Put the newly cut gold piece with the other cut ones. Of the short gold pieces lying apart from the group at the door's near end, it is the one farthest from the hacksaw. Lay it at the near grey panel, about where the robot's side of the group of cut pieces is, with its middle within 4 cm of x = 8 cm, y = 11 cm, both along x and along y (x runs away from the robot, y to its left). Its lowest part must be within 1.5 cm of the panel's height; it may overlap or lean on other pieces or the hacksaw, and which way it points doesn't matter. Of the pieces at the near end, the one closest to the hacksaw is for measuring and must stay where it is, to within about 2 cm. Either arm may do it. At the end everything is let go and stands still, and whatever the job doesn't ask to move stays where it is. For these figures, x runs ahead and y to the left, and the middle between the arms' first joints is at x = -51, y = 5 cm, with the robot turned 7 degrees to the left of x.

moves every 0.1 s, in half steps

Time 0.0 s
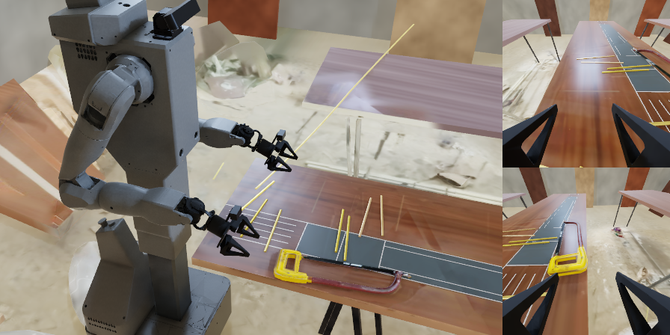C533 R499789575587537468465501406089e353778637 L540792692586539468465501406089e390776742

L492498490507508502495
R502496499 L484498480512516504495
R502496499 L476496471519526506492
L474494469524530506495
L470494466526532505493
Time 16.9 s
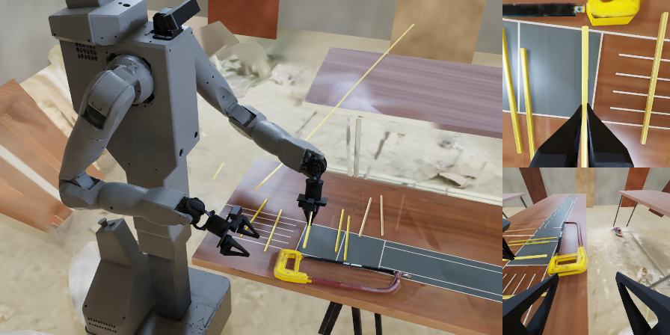C533 R499789575587537468465501406089e353778637 L550815628491595469403499525007e489770731

L505512485
L506514487
L506514487
L502514489
L501510491e489508483
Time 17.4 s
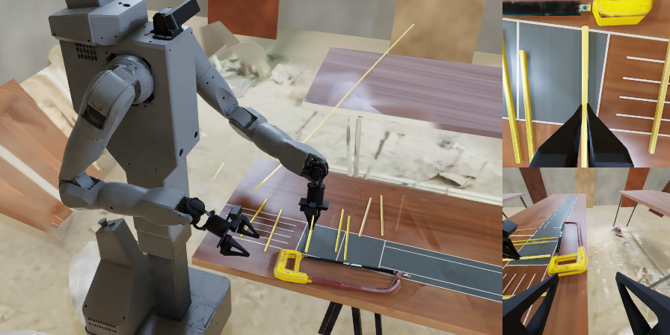C533 R499789575587537468465501406089e353778637 L551817626492595469403500525007e489770728

L502510493e487508482
L498514490
L493516492
L492514496
L495506498
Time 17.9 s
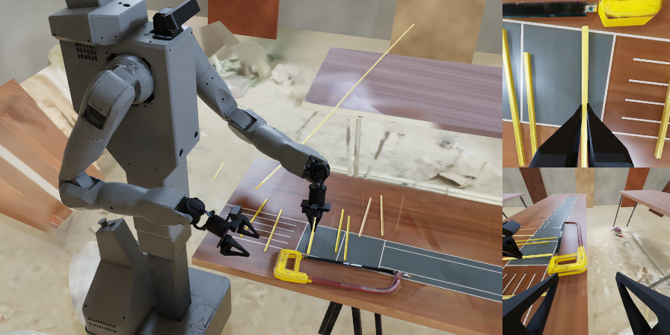C533 R499789575587537468465501406089e353778637 L553818625492595469403500525007e488771726

L495504498
L495504498
L495504498
L495504498
L497504499
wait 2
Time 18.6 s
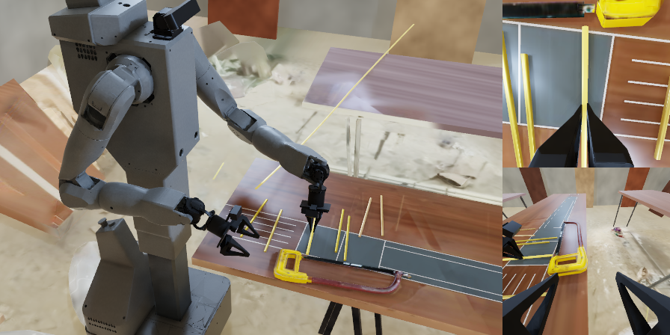C533 R499789575587537468465501406089e353778637 L552818625492595469403500525007e488771725

L501500502500500500521
L501500502500498500521
L501500502500498500517
hold
hold
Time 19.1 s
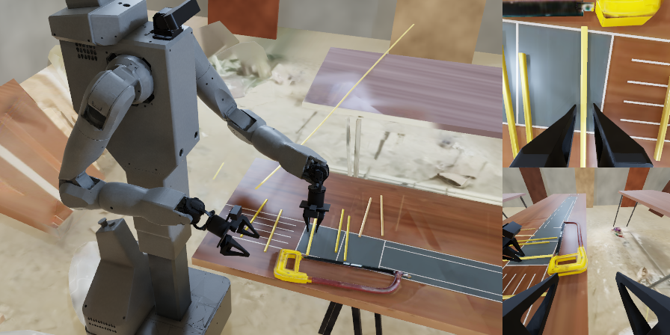C533 R499789575587537468465501406089e353778637 L552818625492595469403500525026e488771726

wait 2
L503490503
L505480507
L505456513
L508440522
L512434526
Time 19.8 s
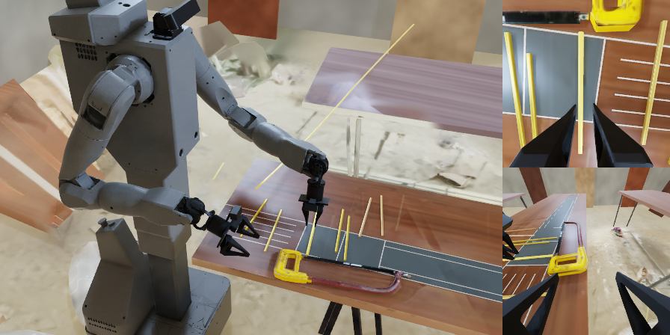C533 R499789575587537468465501406089e353778637 L551811627491595469403499525026e489770728

L517432523
L511444519
L508458514
L505476509
L504486505
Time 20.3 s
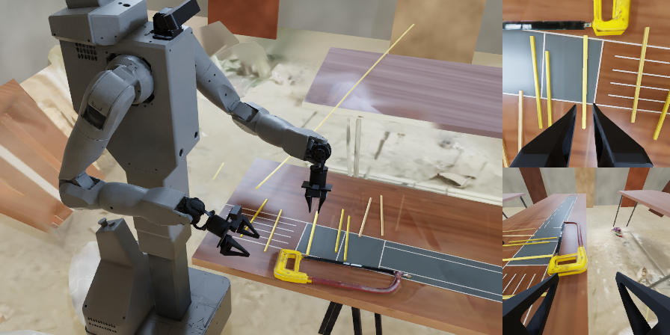C533 R499789575587537468465501406089e353778637 L553801631492595469403500524026e493767733

L501492502
L499494503e509492507
L501496502e509492507
L503496501
L504494500
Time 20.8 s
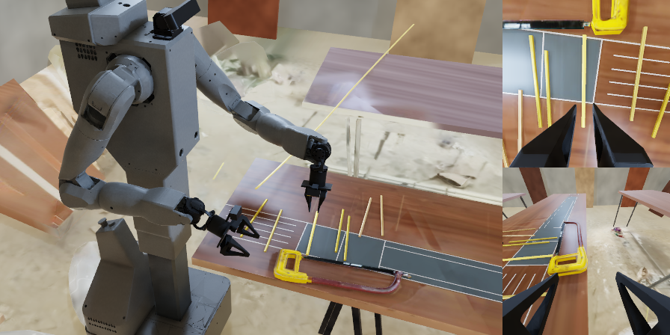C533 R499789575587537468465501406089e353778637 L553801631491595469403499525026e494767734

L502496499
L502496499
L502496499
L502496499
L502496499
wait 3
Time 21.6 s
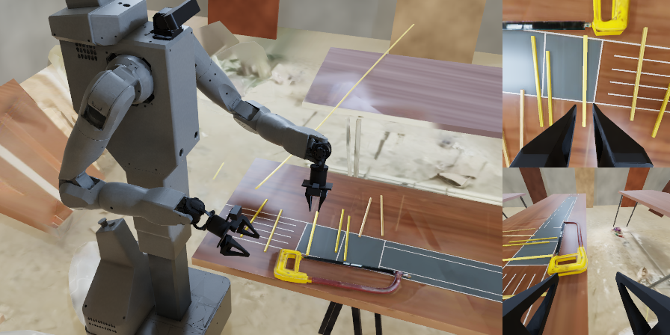C533 R499789575587537468465501406089e353778637 L553800631492595469403500525026e494766734

hold
hold
hold
hold
hold
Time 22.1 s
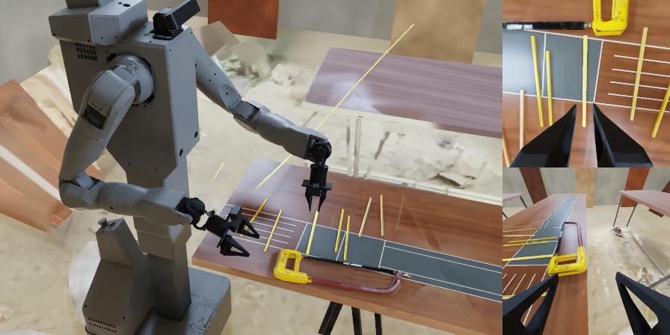C533 R499789575587537468465501406089e353778637 L553800631492595469403500525026e494766734

hold
hold
hold
hold
hold
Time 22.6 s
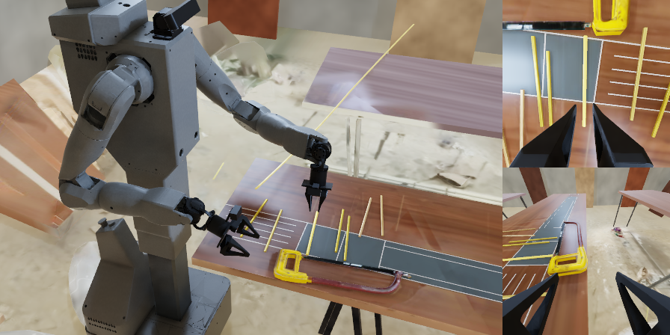C533 R499789575587537468465501406089e353778637 L553800631492595469403500525026e494766734

done
